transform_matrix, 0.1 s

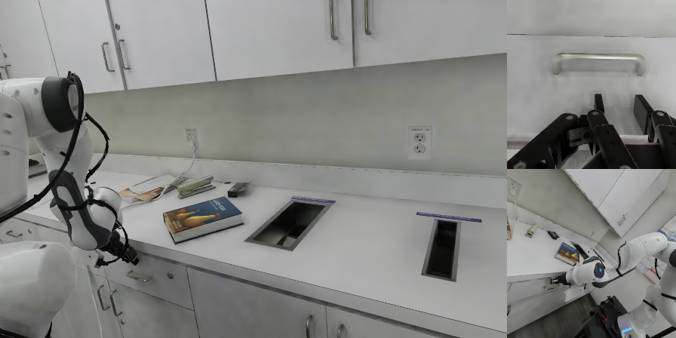R 498 368 -72, 49 -2 -87, 2 100 -1, 36. Camera -144 -560 506, 81 51 -28, 50 -86 -11
matrix: -0.870 0.021 0.492 0.498 0.014 1.000 -0.019 0.368 -0.493 -0.009 -0.870 -0.072; gripper: 0.036

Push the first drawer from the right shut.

matrix: -0.882 0.021 0.471 0.482 0.015 1.000 -0.016 0.369 -0.471 -0.008 -0.882 -0.066; gripper: 0.035
